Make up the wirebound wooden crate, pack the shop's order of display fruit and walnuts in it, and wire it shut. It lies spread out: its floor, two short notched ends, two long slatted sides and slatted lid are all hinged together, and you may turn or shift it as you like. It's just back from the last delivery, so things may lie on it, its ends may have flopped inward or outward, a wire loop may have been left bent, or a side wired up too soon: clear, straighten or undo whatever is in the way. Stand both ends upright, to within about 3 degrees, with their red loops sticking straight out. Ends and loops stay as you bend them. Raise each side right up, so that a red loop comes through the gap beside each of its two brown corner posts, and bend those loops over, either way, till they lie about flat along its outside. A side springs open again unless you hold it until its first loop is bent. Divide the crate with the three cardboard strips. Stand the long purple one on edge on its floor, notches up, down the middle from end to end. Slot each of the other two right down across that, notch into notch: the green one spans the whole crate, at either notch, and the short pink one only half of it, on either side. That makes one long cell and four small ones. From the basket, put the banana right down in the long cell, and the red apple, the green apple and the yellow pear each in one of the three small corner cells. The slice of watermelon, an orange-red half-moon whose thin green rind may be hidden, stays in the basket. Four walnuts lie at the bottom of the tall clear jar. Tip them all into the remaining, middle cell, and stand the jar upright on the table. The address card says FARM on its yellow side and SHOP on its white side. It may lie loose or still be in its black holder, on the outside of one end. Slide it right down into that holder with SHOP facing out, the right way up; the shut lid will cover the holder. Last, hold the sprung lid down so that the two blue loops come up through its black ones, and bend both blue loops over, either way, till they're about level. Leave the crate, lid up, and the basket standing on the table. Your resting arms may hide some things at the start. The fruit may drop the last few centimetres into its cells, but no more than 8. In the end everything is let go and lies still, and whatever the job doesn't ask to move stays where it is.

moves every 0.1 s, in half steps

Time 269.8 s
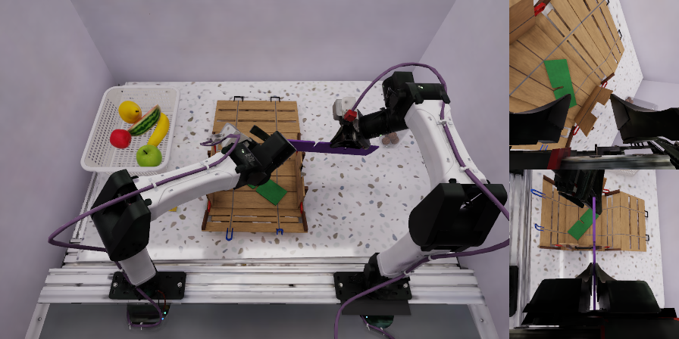C560 R553660359420559511501482598004 L509678362494568573560444557084

R487454475510492515496 L432572500433498535500
R486452480510494515496 L437572493432498531500
R488454489513496512496 L433574486428498532500
R489454493514498514496 L428576480425496529500
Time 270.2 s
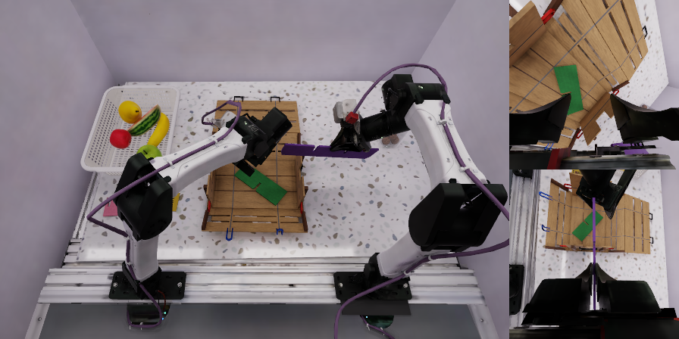C560 R553660357419558508499485599005 L506684368488581558563461567084

R490454498516498513496 L427572475425496526500
R490454498516498513496 L429566471427494522500
R490454498516500513496 L432564463434494521500
R490454498516500513496 L440558459443494519500
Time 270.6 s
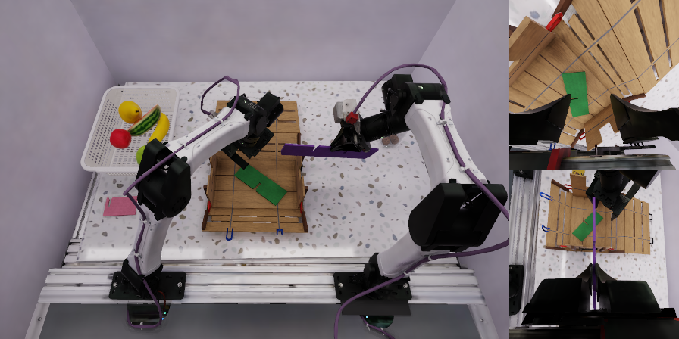C560 R552659357419558508498485599005 L500693373483593533564485575084

R492454499516500513496 L449546452456496516500
R492456499515500511496 L456538454466496516500
R492456499515500511496 L460532458475494513500
R492456499515500511496 L461534463478494514500
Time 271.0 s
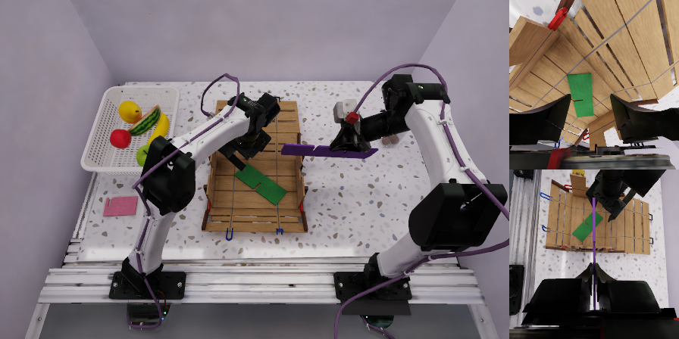C560 R552659357419558508498485599005 L499696371482595526565492575084

R492456499515500511496 L460536465479492512500
R492456499516500513496 L459542467480492514500
R492458499516500510496 L457544468480492514500
R494466500512498508496 L460544471480492514500
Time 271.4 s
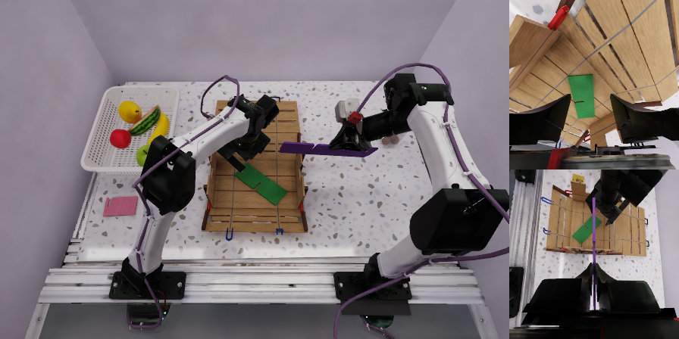C560 R551656356417555509499481598005 L498698371482595524565493575084

R496478501510498505496 L461540470482492513500
R498484504507500505496 L463538471482492513500
R497486505507500505496 L463536468482492513500
R497486505505500503496 L464530470482492513500
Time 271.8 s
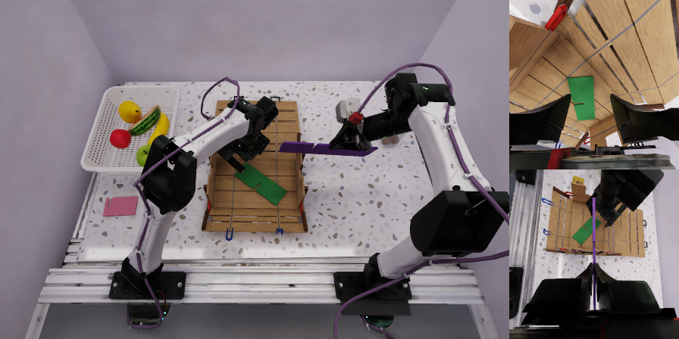C560 R551656356417555510498480598005 L498700371482595524565493575084

R497486505505500503496 L463528468482492513500
R498486504505500503496 L462528467483492514500
R500486506505500503496 L462528467483492514500
R500486506505500503496 L462528467483492514500
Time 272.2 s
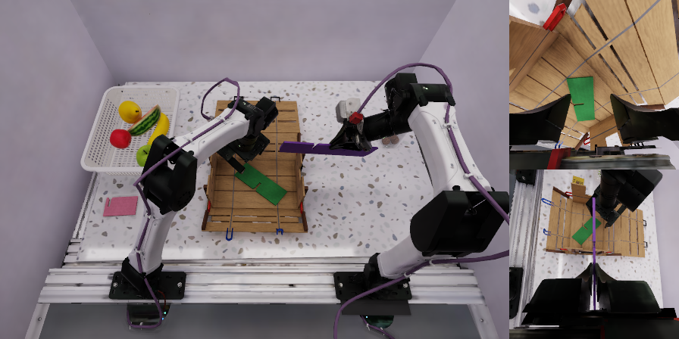C560 R551656356417555510498480598005 L498701371482595524565493575084

R500486506505500503496 L462524467483492514500
R500486506505500503496 L462524467483492514500
R500486506505500503496 L462524467483492514500
R498486507505500503496 L462524467483492514500
R498486507505500503496 L462524467483492514500
R498486507505500503496 L462524467483492514500
R500486506505500503496 L464520470483492514500
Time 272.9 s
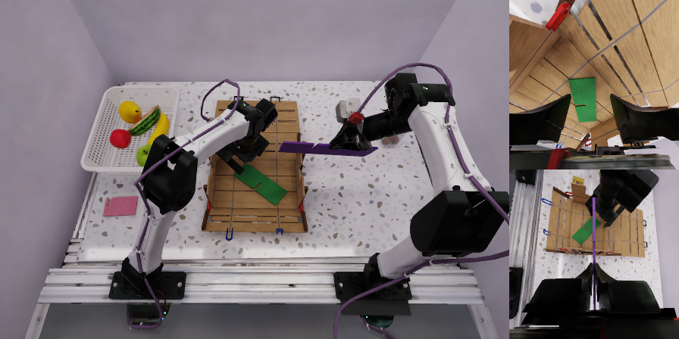C560 R551656356417555510498480598005 L497702370481596522565496576084

R500486506505500503496 L468514475486494512500
R500486506505500503496 L478508480489494509500
R500486506505500503496 L484502484494496505500
R500488506505500503496 L488500486494496505500
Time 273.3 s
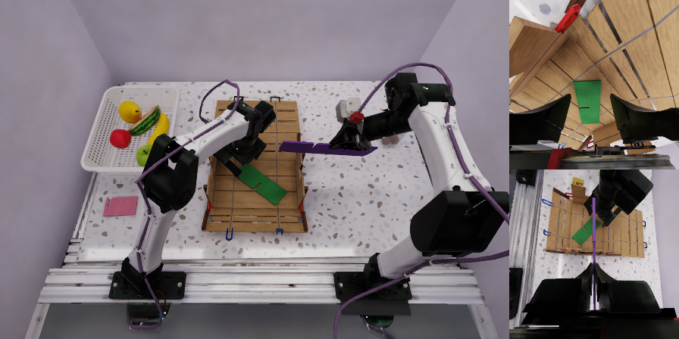C560 R551655356416554510498480598005 L495704369478596519564500577084

R500488506 L488500486495496504500
R501492504 L490498488495496504500
R501492504 L490500488495496504500
R501492504 L490498488495496504500
R501492504 L490498488495496504500
R501494504 L490498488495496504500
R501492504 L490498488495496504500
R501494504 L491498489495498504500
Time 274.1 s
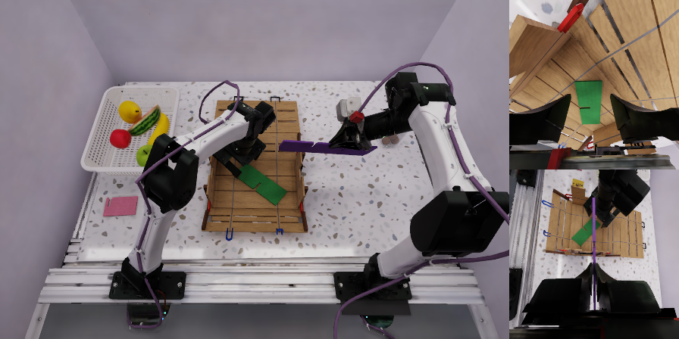C560 R551655356416554510498480598005 L494704368477596518564501577084

R501494504 L494498492
R501494504 L496498495
R501494504
R501494504
